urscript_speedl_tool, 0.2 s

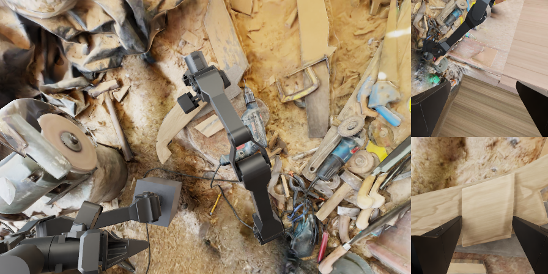R -9 868 257, -8 98 16, 83 -2 56, 61. L -122 481 -148, 96 27 2, 26 -93 26, 86. Camera 903, 0 99 12, 100 0 0

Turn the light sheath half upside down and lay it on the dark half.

speedl(in_tool([-0.106, -0.014, -0.169, 0.18, 0.08, -0.53]), a=5) # right
rq_move(118) # right
speedl(in_tool([0.000, 0.000, 0.000, 0.00, 0.00, 0.00]), a=5) # left
rq_move(0) # left
